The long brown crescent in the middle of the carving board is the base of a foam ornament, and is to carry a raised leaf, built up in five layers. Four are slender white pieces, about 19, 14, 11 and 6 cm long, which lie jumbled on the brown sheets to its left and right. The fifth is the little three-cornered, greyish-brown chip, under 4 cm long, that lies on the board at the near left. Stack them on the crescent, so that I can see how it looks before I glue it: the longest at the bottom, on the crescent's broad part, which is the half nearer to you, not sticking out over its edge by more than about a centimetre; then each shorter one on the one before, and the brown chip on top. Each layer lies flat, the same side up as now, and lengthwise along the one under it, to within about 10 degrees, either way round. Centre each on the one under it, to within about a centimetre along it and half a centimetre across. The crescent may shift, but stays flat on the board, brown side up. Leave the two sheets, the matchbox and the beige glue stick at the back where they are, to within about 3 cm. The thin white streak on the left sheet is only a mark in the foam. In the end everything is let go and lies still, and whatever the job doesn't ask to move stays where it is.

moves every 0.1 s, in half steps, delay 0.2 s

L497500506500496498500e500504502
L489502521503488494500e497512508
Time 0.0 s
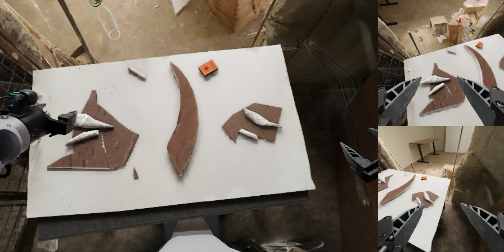C576 R593658286464558573590502543078e600591170 L418659302511582556598500480079e380573202

L476506543506476489500e494526517
L464512560506464485500e492538527
L453522568507454481500e493548535
L444534569505444478500e496556544
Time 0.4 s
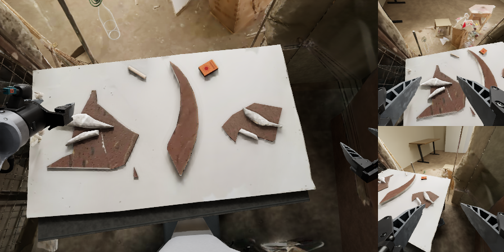C576 R593658286464558573590502543078e600591170 L415660307508580559600495492079e379576204

L439548565497436475500e499560552
L443562553492432473500e504564559
L449576538485428474500e510566562
L464594513475428473500e516568563
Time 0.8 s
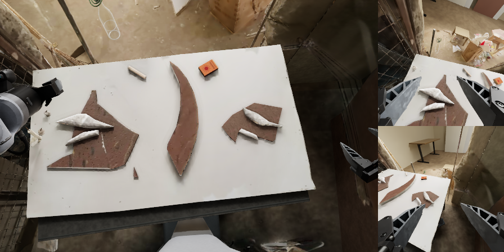C576 R593658286464558573590502543078e600591170 L401669321493580559589477540079e379589215

L489598494469432472500e520564565
L509594481465436471500e524556562
L531588468463442473500e528550560
L547576462461448475500e531544557
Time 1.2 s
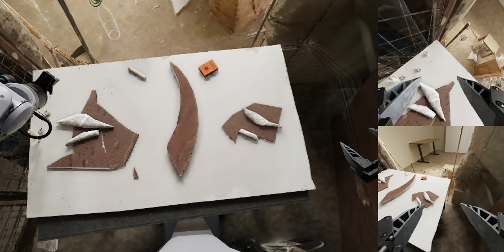C576 R593658286464558573590502543078e600591170 L396686320486591538557476579079e382600225

L558558461463458477500e530538550
L557540467468468480500e527530540
L546528474476476485500e520520529
L530516486487486492500e514512518
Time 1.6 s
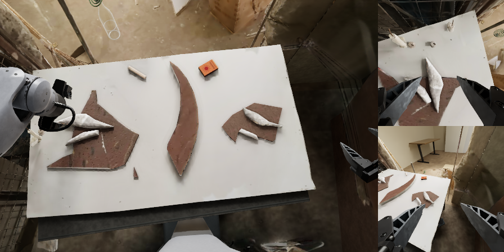C576 R593658286464558573590502543078e600591170 L407701311496600505520496598079e387608236

L513506496494496497500e505504509
L504500501
hold
hold
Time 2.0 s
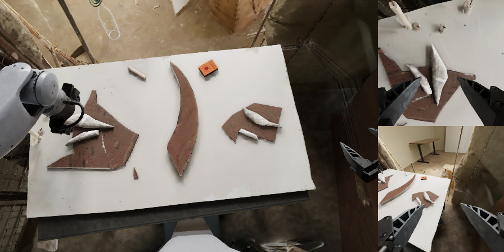C576 R593658286464558573590502543078e600591170 L410703309499600499514501599079e389610239

hold
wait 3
L500512500500500500480
L500522500500500500480
L500522500500500500487
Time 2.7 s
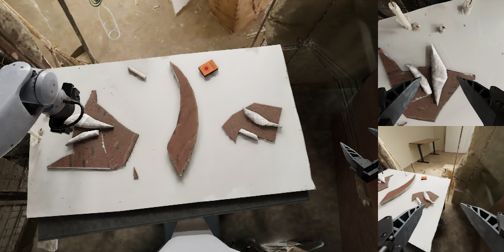C576 R593658286464558573590502543078e600591170 L410704309499600499514501599075e390610239

L498520498
L498520500
L498520498e509522495
L500516498e509522493
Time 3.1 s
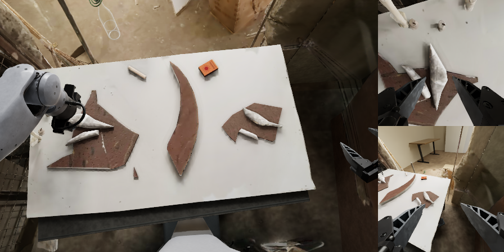C576 R593658286464558573590502543078e600591170 L410708309500600499514501599059e391612240

L502512498
L500508498500500500460
L500504500500500500460
L500502500500500500460
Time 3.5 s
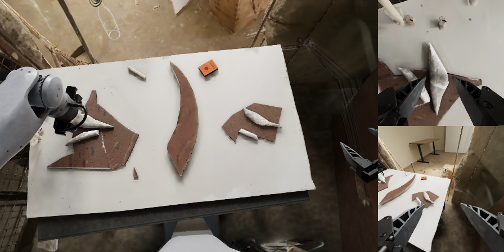C576 R593658286464558573590502543078e600591170 L410710309500600499514501599053e392615240

L500500500500500500460
L500500500500500500460
L500500500500500500460
L500488500
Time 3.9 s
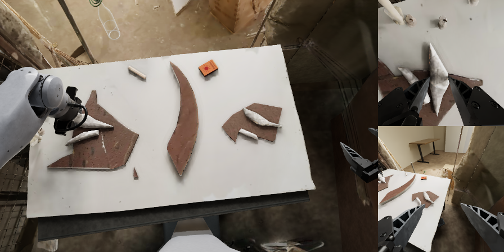C576 R593658286464558573590502543078e600591170 L410710309500600498514502599041e392615240

L500476500
L497468504
L496466503
L497470504
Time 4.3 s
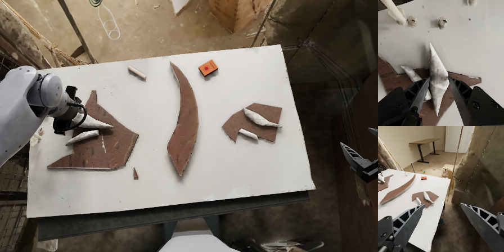C576 R593658286464558573590502543078e600591170 L411708309500600498514502599041e391614239

L497482504
L498494502
hold
hold
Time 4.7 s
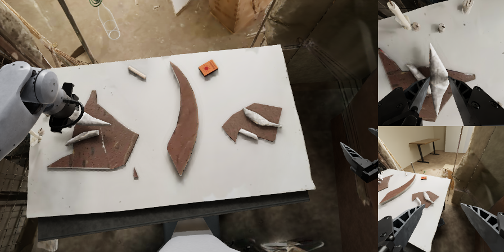C576 R593658286464558573590502543078e600591170 L410703309500600498514502599041e390612239

L516502504502506498490e501502504
L567508515503524494490e515508522
L638514526503548490490e536514551
L702512531504572486490e556516578
L735502521506590487490e572508594
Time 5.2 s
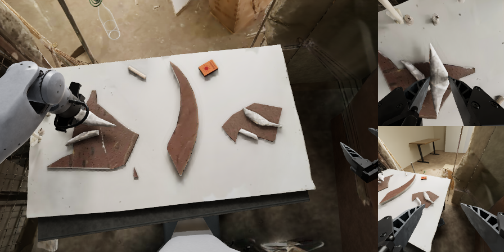C576 R593658286464558573590502543078e600591170 L419705311502600499525501597041e393613242

L744492504507602491490e587496602
L732486484508608497490e597482604
L700482468508608503490e603468594
L655484456507600509490e598460582
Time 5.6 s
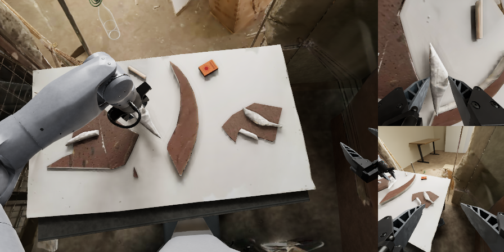C576 R593658286464558573590502543078e600591170 L463705313509600498578494562041e407614259

L608488458506584513490e587456562
L567492465506566513490e569462543
L535494480505540509490e543474526
L513498494501516504490e519488511
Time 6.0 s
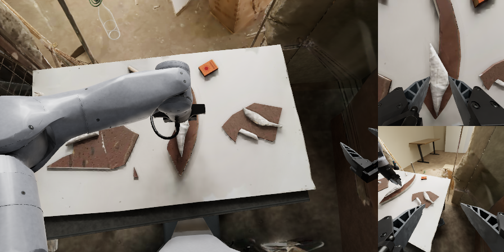C576 R593658286464558573590502543078e600591170 L493703304500600499600500497041e425607275

hold
hold
hold
hold
